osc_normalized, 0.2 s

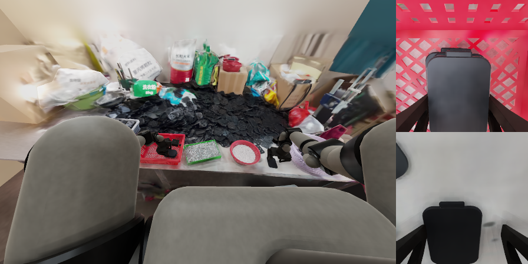R 448 -449 17, -1 -2 -100, -21 -98 2, 72. L 493 260 32, -3 -26 -97, -100 6 1, 54. Base. Camera 64 58 677, 70 0 -72, 0 -100 0

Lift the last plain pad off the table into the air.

[0.007, 0.019, -0.009, 0.015, -0.001, -0.001, -0.60, 0.000, -0.009, -0.011, 0.000, 0.000, 0.000, 0.03, 0.000, 0.000, 0.000]
